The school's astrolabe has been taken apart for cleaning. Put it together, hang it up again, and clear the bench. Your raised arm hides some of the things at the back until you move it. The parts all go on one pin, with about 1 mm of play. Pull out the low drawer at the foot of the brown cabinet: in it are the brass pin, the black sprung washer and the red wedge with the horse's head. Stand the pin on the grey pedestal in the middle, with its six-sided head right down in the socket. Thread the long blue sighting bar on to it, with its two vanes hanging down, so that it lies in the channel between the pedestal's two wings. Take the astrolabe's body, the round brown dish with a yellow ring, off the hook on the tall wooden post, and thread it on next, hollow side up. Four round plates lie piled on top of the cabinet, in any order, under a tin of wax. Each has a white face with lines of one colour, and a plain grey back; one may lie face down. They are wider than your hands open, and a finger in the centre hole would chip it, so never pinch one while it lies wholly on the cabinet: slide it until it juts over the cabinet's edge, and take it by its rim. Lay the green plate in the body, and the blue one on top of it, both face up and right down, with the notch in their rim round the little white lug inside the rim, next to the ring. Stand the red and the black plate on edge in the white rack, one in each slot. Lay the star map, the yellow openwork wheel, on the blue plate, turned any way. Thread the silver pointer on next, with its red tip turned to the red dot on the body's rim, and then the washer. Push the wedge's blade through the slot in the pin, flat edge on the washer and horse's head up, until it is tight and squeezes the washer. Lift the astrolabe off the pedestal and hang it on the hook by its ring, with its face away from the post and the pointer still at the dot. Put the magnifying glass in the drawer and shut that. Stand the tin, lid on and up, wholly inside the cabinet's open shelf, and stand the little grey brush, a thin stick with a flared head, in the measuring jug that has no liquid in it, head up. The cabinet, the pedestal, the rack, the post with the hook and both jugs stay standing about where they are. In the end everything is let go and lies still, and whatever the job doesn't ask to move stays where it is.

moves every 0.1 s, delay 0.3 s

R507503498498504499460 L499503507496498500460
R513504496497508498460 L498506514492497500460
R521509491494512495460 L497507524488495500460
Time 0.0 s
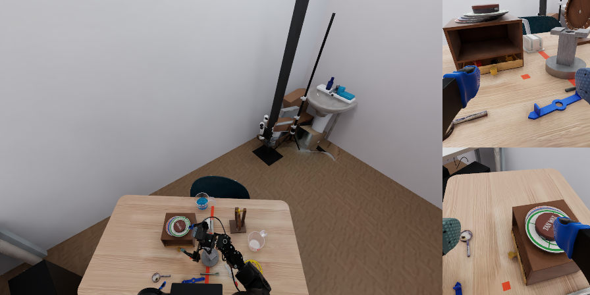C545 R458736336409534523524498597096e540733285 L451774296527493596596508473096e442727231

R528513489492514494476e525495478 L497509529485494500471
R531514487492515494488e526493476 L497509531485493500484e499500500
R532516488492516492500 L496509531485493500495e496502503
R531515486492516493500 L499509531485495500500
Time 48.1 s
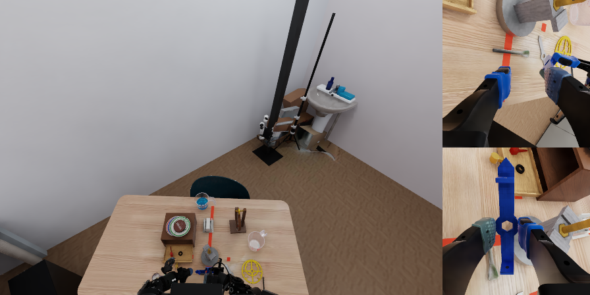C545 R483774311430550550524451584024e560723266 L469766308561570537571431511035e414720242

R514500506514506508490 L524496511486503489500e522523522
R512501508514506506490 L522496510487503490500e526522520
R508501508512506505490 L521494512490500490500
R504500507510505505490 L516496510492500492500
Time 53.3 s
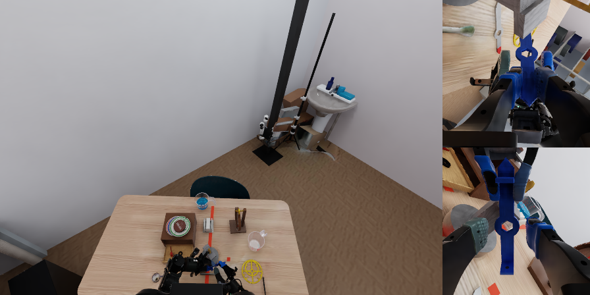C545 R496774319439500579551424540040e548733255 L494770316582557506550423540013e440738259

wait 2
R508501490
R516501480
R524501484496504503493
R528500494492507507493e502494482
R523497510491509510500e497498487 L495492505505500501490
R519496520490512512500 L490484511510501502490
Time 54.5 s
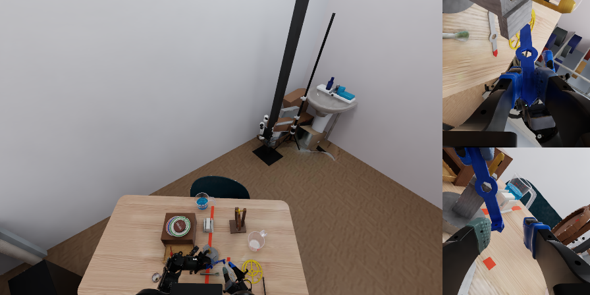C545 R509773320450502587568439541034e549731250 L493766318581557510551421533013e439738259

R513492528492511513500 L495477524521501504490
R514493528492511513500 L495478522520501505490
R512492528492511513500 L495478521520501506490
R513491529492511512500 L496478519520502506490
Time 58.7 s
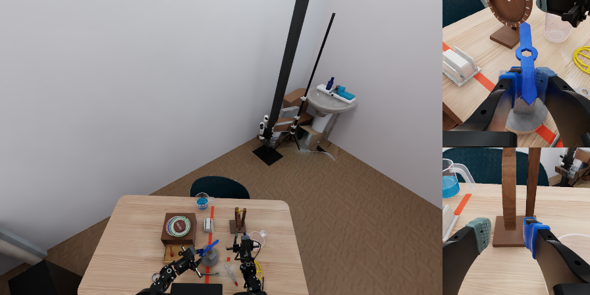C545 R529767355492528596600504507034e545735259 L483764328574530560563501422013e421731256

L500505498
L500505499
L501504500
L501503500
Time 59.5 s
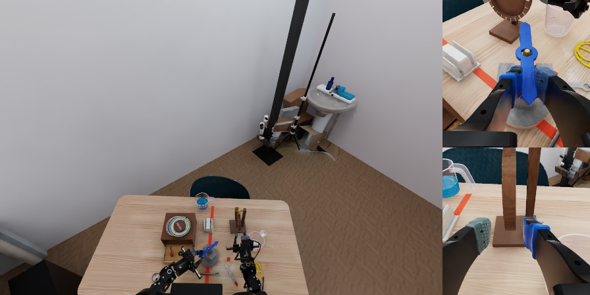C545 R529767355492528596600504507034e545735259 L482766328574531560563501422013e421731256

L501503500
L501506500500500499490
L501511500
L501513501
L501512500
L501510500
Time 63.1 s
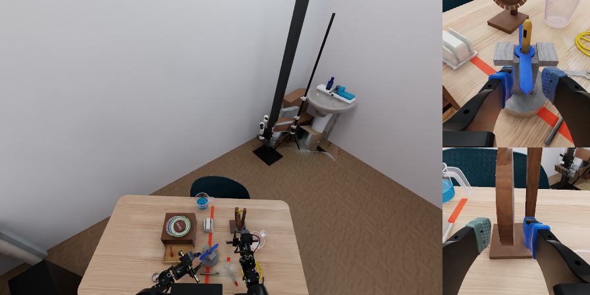C545 R529768363492529595600505506034e543736266 L480773325574530560563500422029e421731256

R498500502500500500466 L497500498
R498501500500499500479
R498501500500499500485
R499501500499500499485
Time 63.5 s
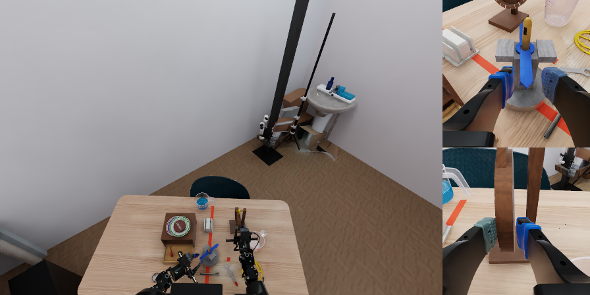C545 R529768365492529595600505506018e542736268 L478772324574530560563500422029e420730255

R499501499499500499485
hold
hold
hold
hold
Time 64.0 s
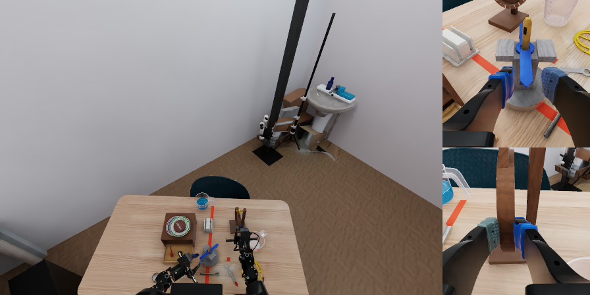C545 R528768365492529595600505506016e542736268 L478772324575530560562500422029e419730254

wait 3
R497498500 L489497496498500500500
R494496500 L478495493
R491495500 L466499494
R490494500 L463503495501501501500
R491495500 L465505498
R487493499 L471511508
R483492499 L476516517500499502500e496501523
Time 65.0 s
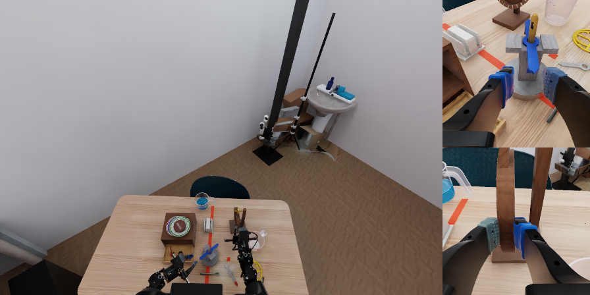C545 R527768365493531595600504506016e541736268 L469770322575529559562499422029e415727253

R476491497502499504490 L486511517e496500520
R475492494502499506490 L496502511
R476490487502499512490 L500498505
R478488482501500518490 L501499502
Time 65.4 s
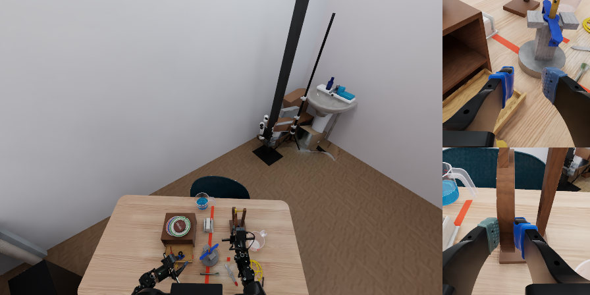C545 R521766364493532595600505506016e540737267 L458776324574531559563498422029e412725257

R481488481500501520490
R483488483499501520490 Le495496506
R485488485498501520490 Le494495506
R486487487498501520490
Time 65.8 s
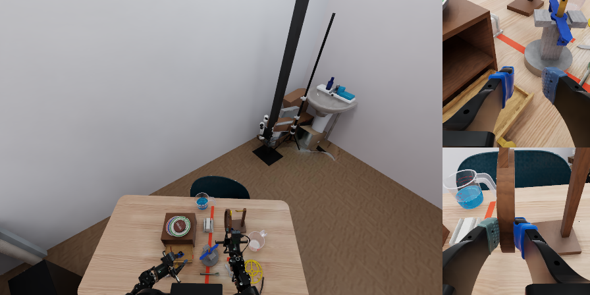C545 R513764359488530594598521506016e537738263 L458775325575530559562499422029e411725259

R488487488498501520490 L499499502
R488488488497501519490
R490488487497501519490
R491488487497501520490
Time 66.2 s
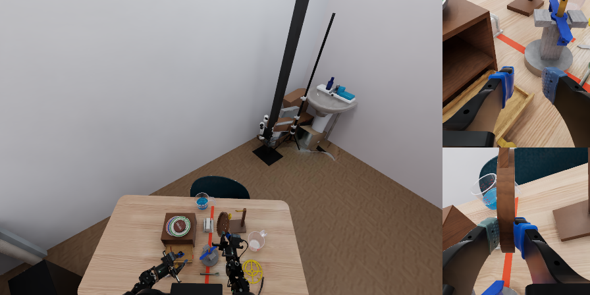C545 R507760353480531593589546504016e535739257 L458775325575530559562500422029e410724260

R492489487497500519490
R491489487497500519490 Le496496505
R493489486497499519490 Le495496505
R493489486498499520490
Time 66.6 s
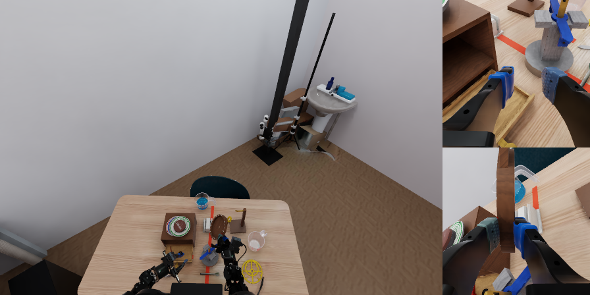C545 R502757348472531591573568500016e533738252 L458775326575530559562500422029e410724261

R495491484498499519490
R495492482498499519490
R496495480498498519490
R497497478498498519490
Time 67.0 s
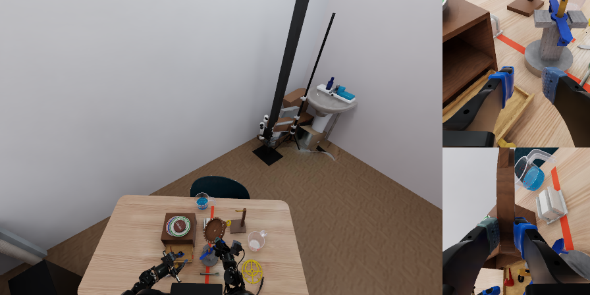C545 R498754343462527589553585497016e532737246 L458775325575530559562500422029e409723262

R498502475498499518490e488491477
R497506473498499518490e485490476
R497510476497501518490
R497513480496501514490
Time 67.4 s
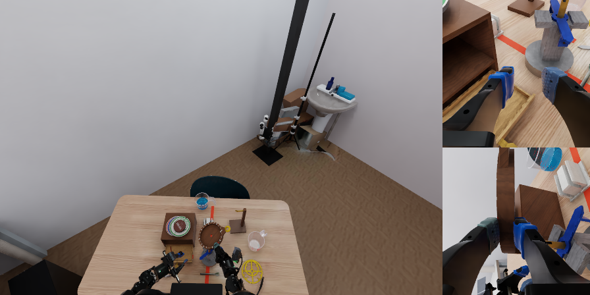C545 R495752333451517585527596497016e530734239 L458775326575530559562500422029e409723262

R498510484497502510490 Le497497504
R499506490499502507490e489496492 Le497497504
R500507495500501504490e488499496
R503508499500502502490
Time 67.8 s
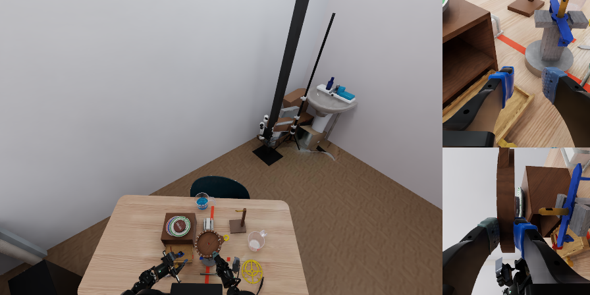C545 R493756325448510585507599492016e527732233 L458775326574530560563500422029e408722262

R503508500
R502506501
R502505502501502502490
R502505502
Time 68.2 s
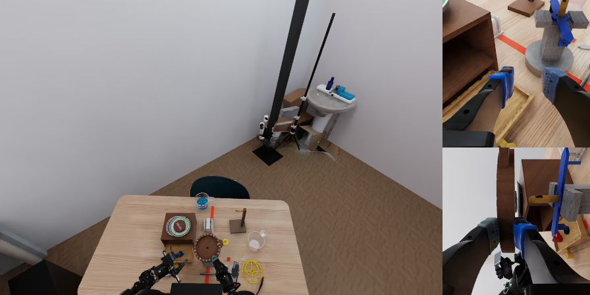C545 R492758323447509584504600492016e524731232 L458775326574530560562500422029e408722263

R502504502
R503501503
R503498503
R503497503
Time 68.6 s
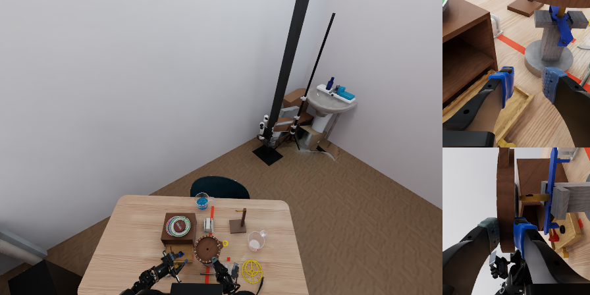C545 R492761322447509584503600491016e524732232 L458775326575530559562500422029e408722263

R502497502
R502497502
R502498502
hold
hold
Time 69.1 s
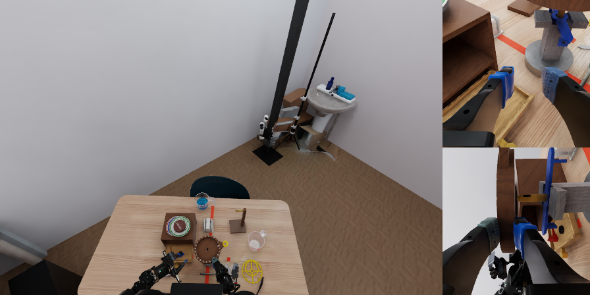C545 R492762322447509585502600491016e524732233 L458775326575530559562500422029e408722263

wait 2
R502502502
R504503503
R504502502
R502501501
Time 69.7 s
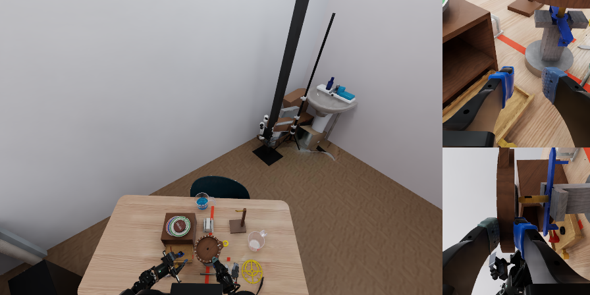C545 R493761323448508585502600492016e524732233 L458775326575530559562500422029e408722263

hold
hold
hold
hold
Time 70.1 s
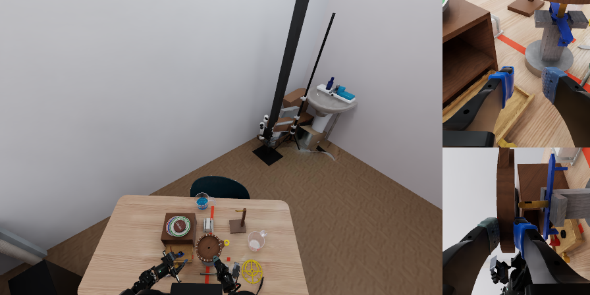C545 R494762324449507586501600492016e524732234 L458775326575530559562500422029e408722263

R500501499500499500490
R500502499
R501501499
hold
R501502499
R500504499
R500504500
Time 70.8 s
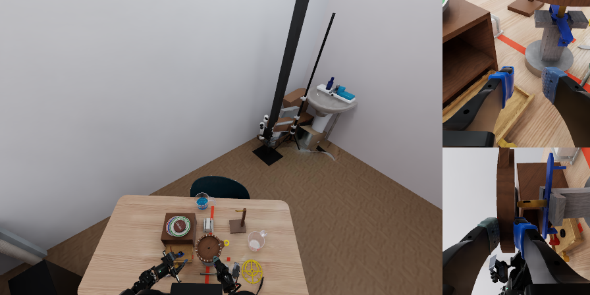C545 R494762324448507585501600492016e524732234 L458775326575530559562500422029e408722263

R500503500
R500503500e494501501
R500504500e493501501
R501503501
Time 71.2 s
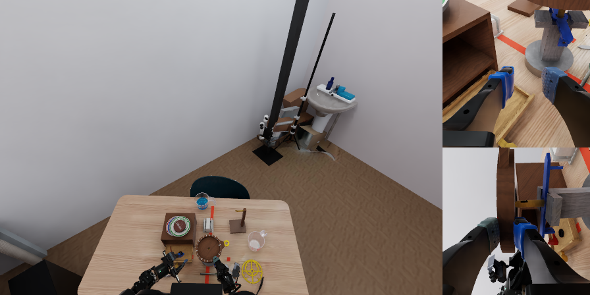C545 R494763324448507585501600492016e524733234 L458775326575530559562500422029e408722263

hold
hold
hold
hold
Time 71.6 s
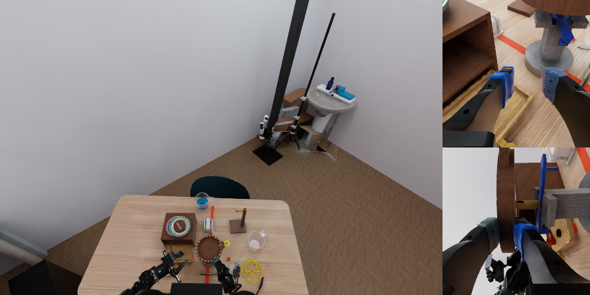C545 R494764323448507585501600492016e523733234 L458775326575530559562500422029e408722263

R500502500
R500504500500499500490
R500508500
R500510500
R500511500
R500510501
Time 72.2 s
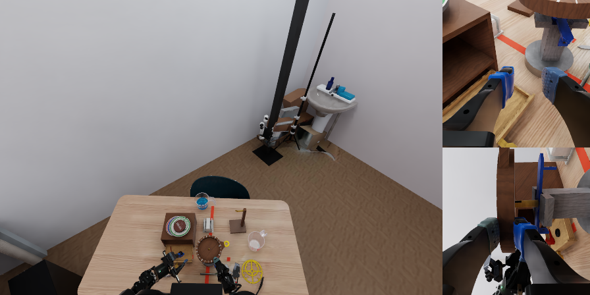C545 R494765323447507585502600492016e523733235 L458775326575530559562500422029e408722263

R500508501
R499507501
R499507500
R499507500
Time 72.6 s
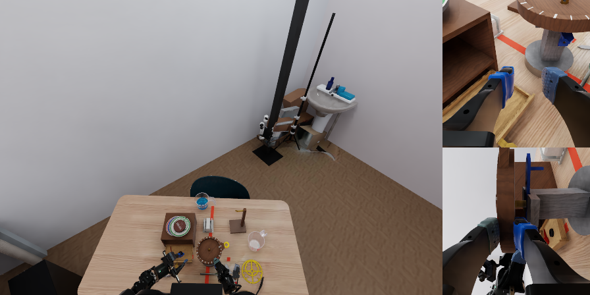C545 R494769323447507584502600492016e523734237 L458775326575530559562500422029e408722263

R499504500
hold
hold
R499500500499500500521
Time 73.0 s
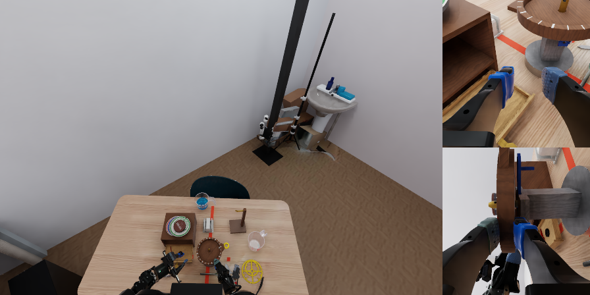C545 R494772323447507584502600492016e522735238 L458775326575530559562500422029e408722263

R499500500500500500521
R499501500500500500517
hold
hold
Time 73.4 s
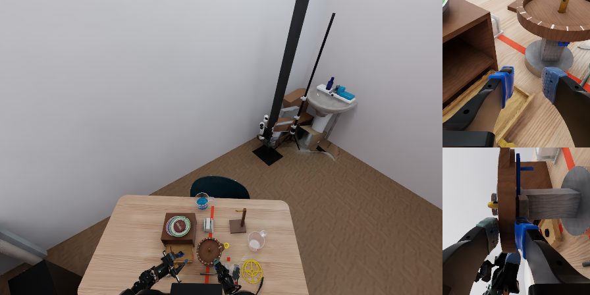C545 R494772323447507584502600492025e522735238 L458775326575530559562500422029e408722263

hold
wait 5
R503502495 L498496502500496501540
R506503490 L497491504501492501540
R510502483 L496488504500488501540
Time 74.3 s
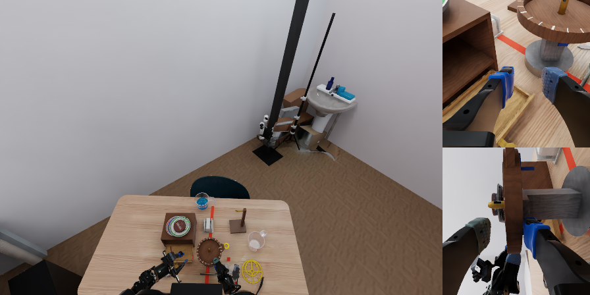C545 R494772324447507584502600493035e522735238 L458775326575530559562500422029e408721262

R513500478 L495489503499485501527
R515495478 L495489505498483501515
R513490481 L495492505497483500505
R509493488 L496491506497483499500
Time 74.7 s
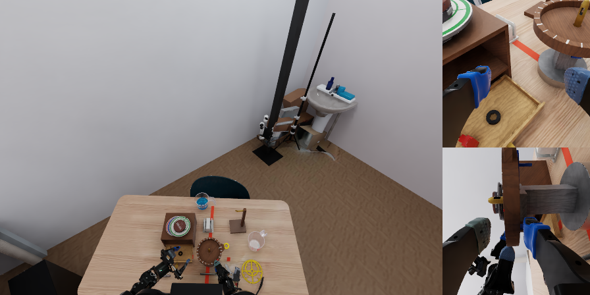C545 R496772319448507585500600492035e523734236 L456770330562530572575503434085e407720259

R505498494 L497492508498483499500
R502499498 L498489510499483498500
L498489512500483497500
L497488515501483497500
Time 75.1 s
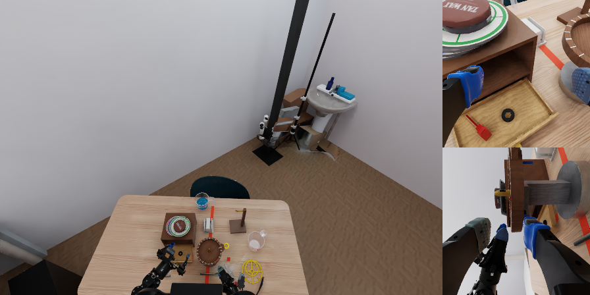C545 R499770314447508584502600492035e525731231 L453767334545533583587504452089e407720256

L495489517502483497500
L495490519502485497500
L496492520502487497500
L497493518502489498500
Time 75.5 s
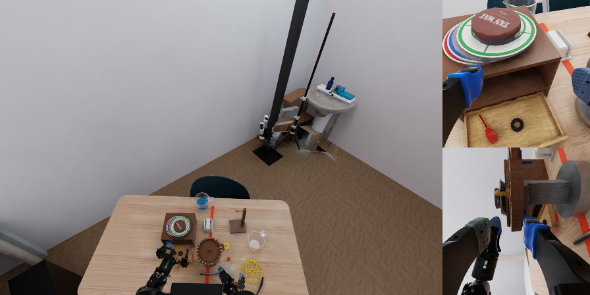C545 R500770314447508584502600492035e524730231 L450763340523531592597503475089e410723254

L499495512501493499500
L499498510500496499500
L499499510500496499500
L498500510500496499500e512509502
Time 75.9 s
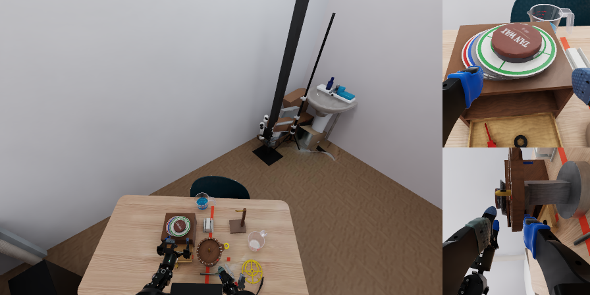C545 R500770314447508585502600492035e524730231 L448760346508529595600501491089e415727256

L499499509500496499500e513509501
L500500508499496499500
L501500508499496499500
L500500507500497499500
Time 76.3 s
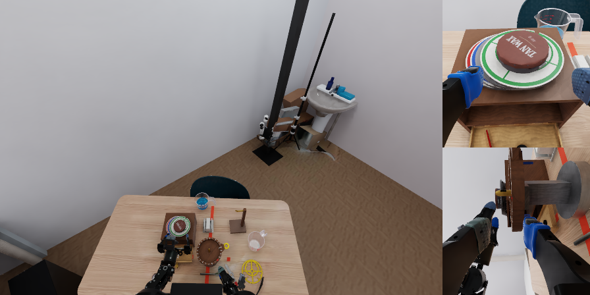C545 R500770314447508585502600492035e524730231 L447760350502529596600501497089e418730257

L501500504
hold
hold
hold
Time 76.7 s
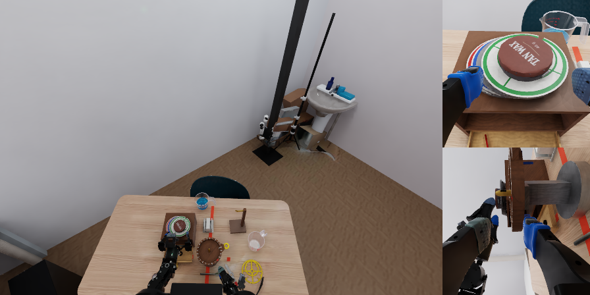C545 R500770314447508585502600492035e524730231 L447760353499530596600500501089e420731258

hold
hold
hold
hold
L499502507
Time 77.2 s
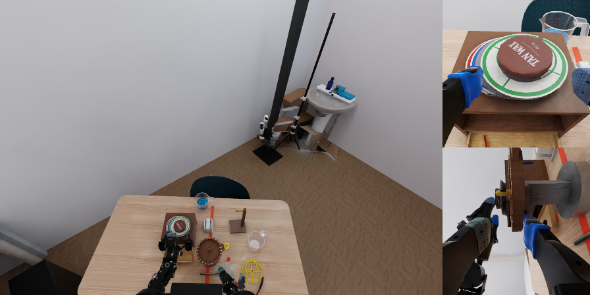C545 R500770314447508585502600492035e524730231 L447760353499530595600500501089e421732259

L498503513
L499502516501500501500
L500500512
L501500509
L502501507
L502501508
